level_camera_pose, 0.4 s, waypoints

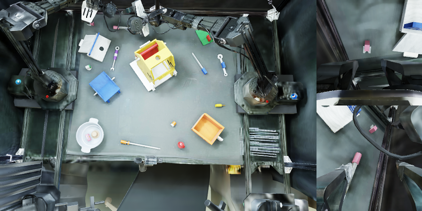R -151 967 591, -88 46 14, -25 -68 69, 62. L -325 984 623, -26 97 5, -20 0 -98, 39. Camera 1064, 1 98 19, 100 -1 0
R462742398412546514475432569062 L419746406474597505480500402039

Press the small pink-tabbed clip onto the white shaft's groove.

R463740398412545513475432569062 L417757404470595502477495403039
